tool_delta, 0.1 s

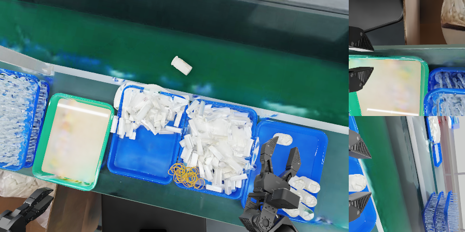R 296 754 -83, 43 43 79, 86 7 -50, 62. L -488 776 -265, 20 92 35, 19 -39 90, 29. Camera 871, -7 100 1, 100 7 0

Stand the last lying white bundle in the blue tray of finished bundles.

R506448508495485526501 L500500500500500500501
